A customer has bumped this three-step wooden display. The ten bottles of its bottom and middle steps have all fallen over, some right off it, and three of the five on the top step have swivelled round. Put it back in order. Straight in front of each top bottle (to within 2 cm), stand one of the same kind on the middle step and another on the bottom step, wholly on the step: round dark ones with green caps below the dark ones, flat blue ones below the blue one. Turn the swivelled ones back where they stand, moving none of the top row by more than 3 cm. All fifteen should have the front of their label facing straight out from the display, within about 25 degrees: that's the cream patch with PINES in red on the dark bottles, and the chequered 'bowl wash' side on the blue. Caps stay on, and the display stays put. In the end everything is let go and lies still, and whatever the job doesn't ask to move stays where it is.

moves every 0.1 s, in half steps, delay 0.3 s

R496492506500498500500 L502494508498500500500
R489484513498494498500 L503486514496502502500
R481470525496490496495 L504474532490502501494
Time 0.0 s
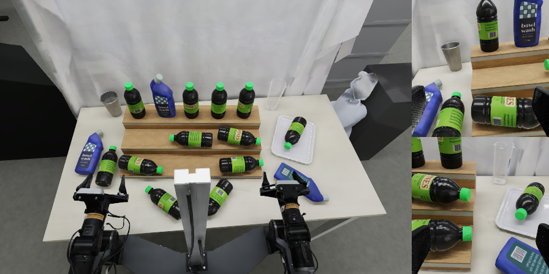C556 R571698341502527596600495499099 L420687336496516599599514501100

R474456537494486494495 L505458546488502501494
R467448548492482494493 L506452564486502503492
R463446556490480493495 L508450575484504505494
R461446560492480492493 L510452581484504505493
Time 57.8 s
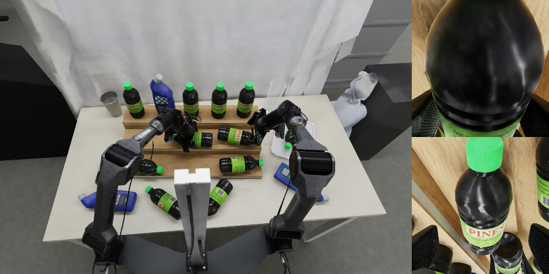C556 R551706392453586521475510404085 L492721393536592513507483598066

L507438516512498493490
L507442516512498493490
L507442516512498493490
L507442516512498493490
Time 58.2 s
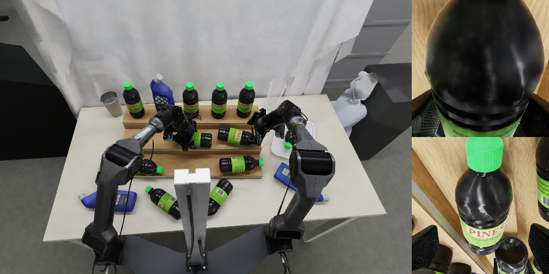C556 R551706392453586521475510404085 L491718391533594508509488599066

L505448514512498495490
L503462510508498496490
L500482506
L500498502
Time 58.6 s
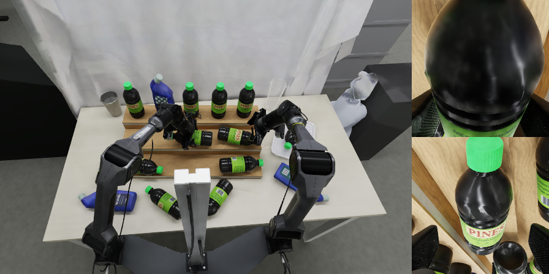C556 R551706392453586521475510404085 L492713392535593512508484598066

L498504500
hold
hold
hold
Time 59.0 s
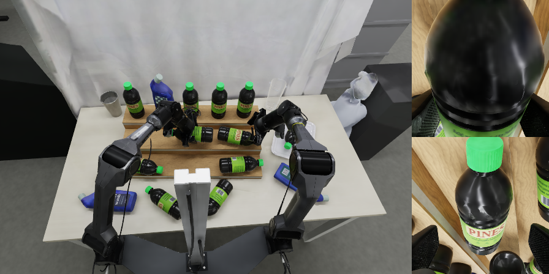C556 R551706392453586521475510404085 L492711393536592514507483598066

L498502504506502502490
L496500508512506505490
L495494510522510509490
L497488510531516512490
L499482510539520514490
L501480512543524516490
L503480512545526516490
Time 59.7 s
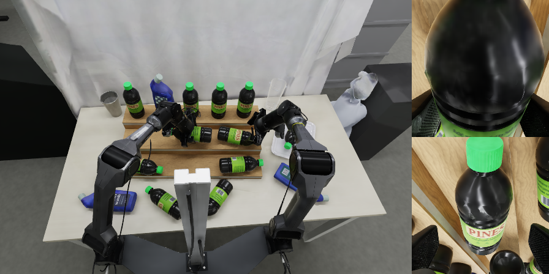C556 R551706392453586521475510404085 L491711394532593519512476596066

L505478512547528517490
L505478512547528517490
L507476512547530517490
L509476513547532515490
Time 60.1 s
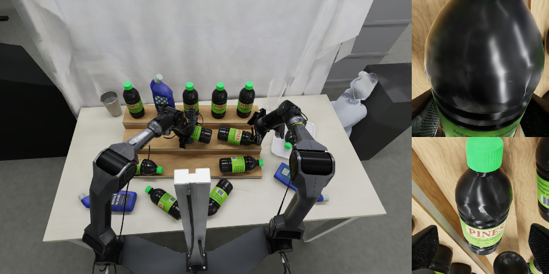C556 R551706392453586521475510404085 L491709394527590534527459587066

L511474513547534515490
L513472511547536515490
L515472511547536513490
L516470509545538512490
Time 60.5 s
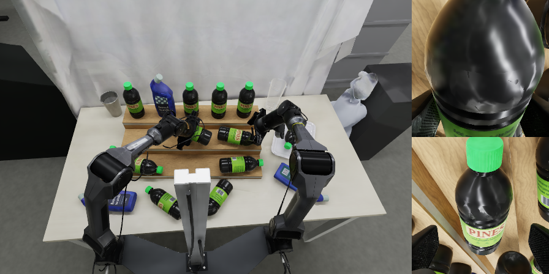C556 R551706392453586521475510404085 L491707394526584549544445571066

L518470509545540510490
L518468507545542510490
L520468505543544510490
L518466505544544508490
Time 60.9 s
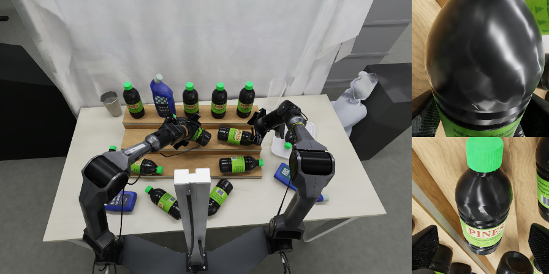C556 R551706392453586521475510404085 L491705395528576558558438553066

L518466505546544508490
L512466509546542508490
L512466509546540508490
L512466505546540506490
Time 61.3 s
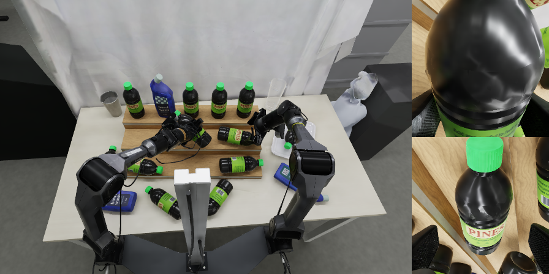C556 R551706392453586521475510404085 L493703395539565565572434523066

L514464503546542506490
L514466501548542507490
L516466499546542506490
L514470499546542506490
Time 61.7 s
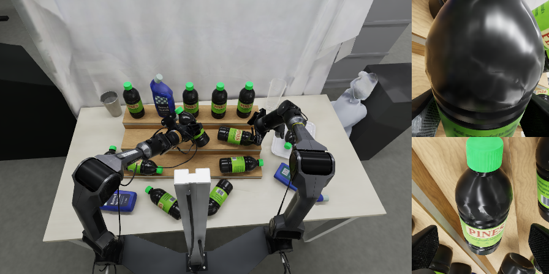C556 R551706392453586521475510404085 L492701396548555568578437496066

L514474497544542506490
L512482497542542508490
L512490497540544508490
L508496496536544510490
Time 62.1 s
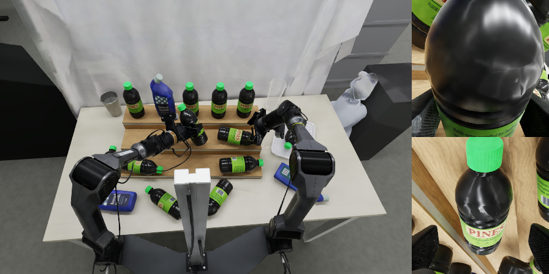C556 R551706392453586521475510404085 L493698396559544567578446467066

L508496496536544508490
L508496498534544508490
L508490500536546506490
L506490500534546506490
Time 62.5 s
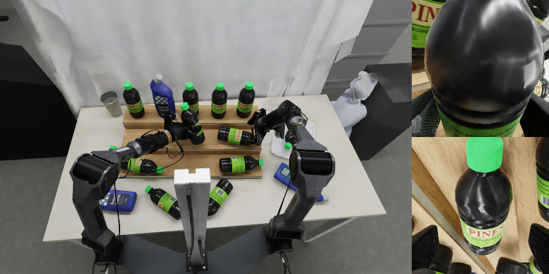C556 R551706392453586521475510404085 L492699397570538560572461442066

L506494498534546506490
L504500496532544506490
L504502496532544506490
L502504498528542506490
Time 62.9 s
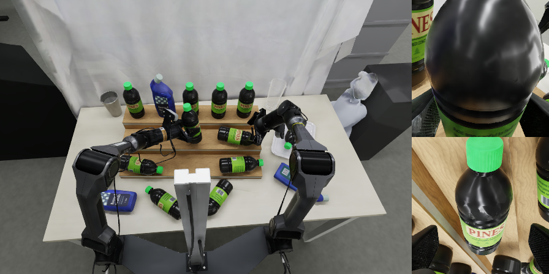C556 R551706392453586521475510404085 L492700398580534549558477422066

L500502500526538505490
L500510498516526499490
L502516496510516495490
L504512496504510492490
